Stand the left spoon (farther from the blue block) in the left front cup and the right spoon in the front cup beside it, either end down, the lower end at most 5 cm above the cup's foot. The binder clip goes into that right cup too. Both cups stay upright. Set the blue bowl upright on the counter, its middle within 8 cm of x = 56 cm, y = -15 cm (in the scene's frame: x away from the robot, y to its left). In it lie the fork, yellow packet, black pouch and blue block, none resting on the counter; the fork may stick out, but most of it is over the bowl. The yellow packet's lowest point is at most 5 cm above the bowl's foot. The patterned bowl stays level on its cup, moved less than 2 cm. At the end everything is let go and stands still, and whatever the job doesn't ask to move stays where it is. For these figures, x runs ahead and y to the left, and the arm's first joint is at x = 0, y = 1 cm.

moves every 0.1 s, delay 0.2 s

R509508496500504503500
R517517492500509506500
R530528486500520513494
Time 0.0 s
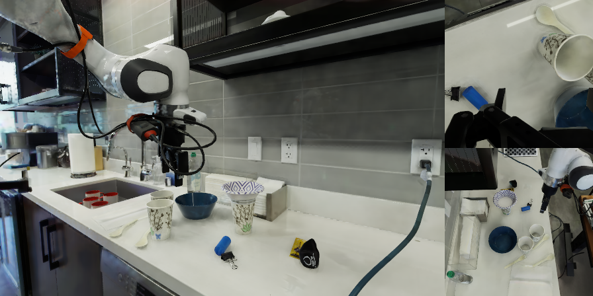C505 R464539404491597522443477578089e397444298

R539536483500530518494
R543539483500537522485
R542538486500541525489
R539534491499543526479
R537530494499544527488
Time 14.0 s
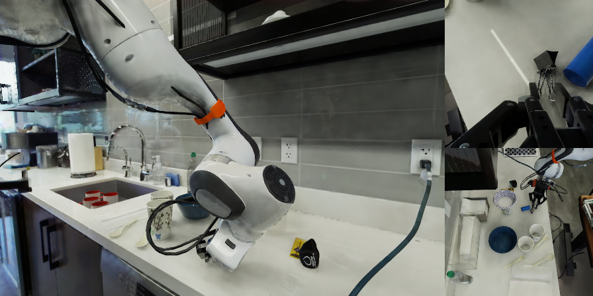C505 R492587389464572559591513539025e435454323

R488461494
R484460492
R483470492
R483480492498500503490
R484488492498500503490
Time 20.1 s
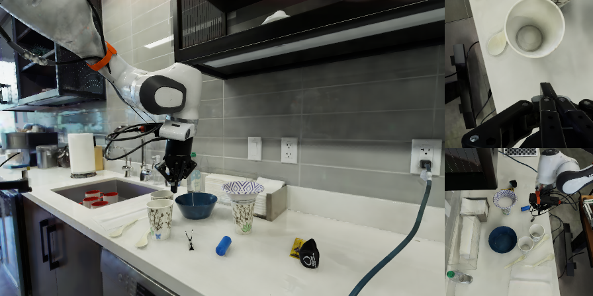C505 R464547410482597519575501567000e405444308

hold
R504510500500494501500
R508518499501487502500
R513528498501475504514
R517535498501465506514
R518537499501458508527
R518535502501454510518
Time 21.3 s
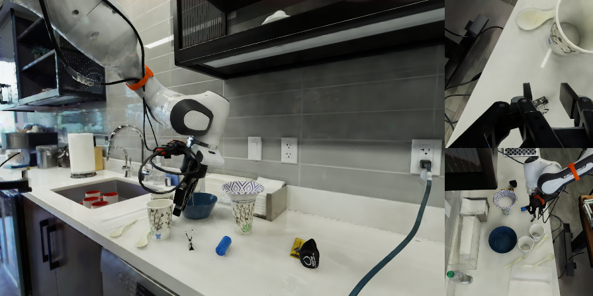C505 R468563406463593505511499599039e419449322

R520526500497476503500
R515520500497484502500
R512516499497490501500
R509509499497494500500
R508505498496496500500
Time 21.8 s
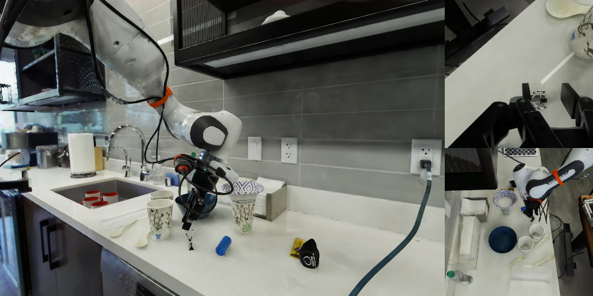C505 R472573407459591493478497598040e428454331

R508502498496497499500
R508502498496497499500
R507502498496497499500
R507502498496498500500
R506503499497498500500
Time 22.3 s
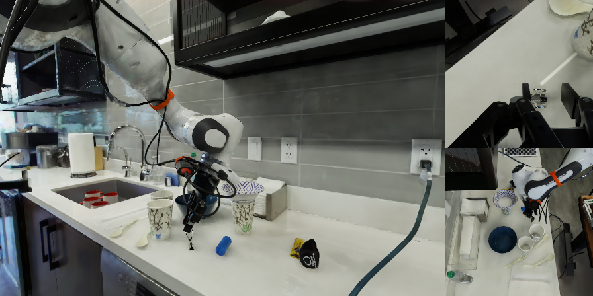C505 R473574407459591492476497597040e430455333

R504503500
R503502500
hold
hold
hold
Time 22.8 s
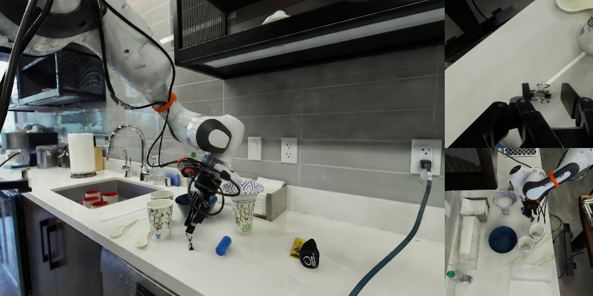C505 R474575406459590489473500596040e431457334

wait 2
R498499499
R498499500
R498499500
R498499500
hold
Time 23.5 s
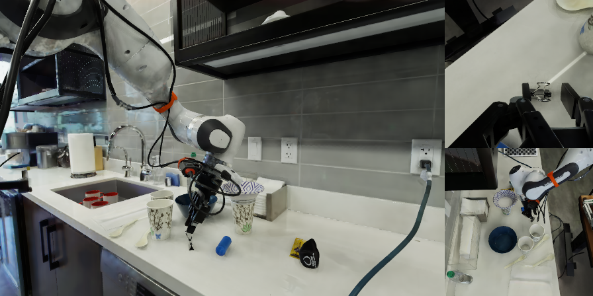C505 R474575406459590488473500596040e431457335

hold
hold
hold
hold
hold
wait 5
